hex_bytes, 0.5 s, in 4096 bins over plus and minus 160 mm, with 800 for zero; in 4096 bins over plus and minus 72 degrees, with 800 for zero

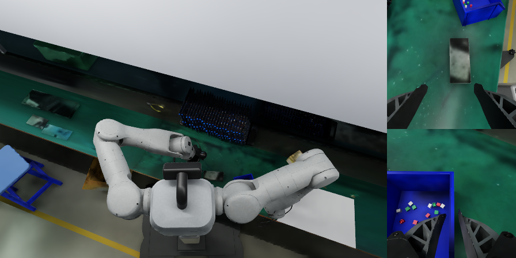R 314 1290 347, -12 82 57, 98 0 22, 24. L 26 1212 438, 42 91 -3, -7 0 -100, 72. Camera 1333, -1 88 48, 100 2 0

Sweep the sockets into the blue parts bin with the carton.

8E485E5778037FE800B248008008008008008001EC
